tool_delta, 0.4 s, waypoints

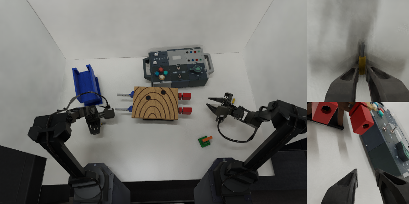R 283 919 393, -70 43 58, 23 -62 75, 26. L -306 1004 295, 0 100 0, 25 0 -97, 9. Camera 1017, -1 92 39, 100 1 0

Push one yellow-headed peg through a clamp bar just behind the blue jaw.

R492503496501488487499 L503499462500500493491
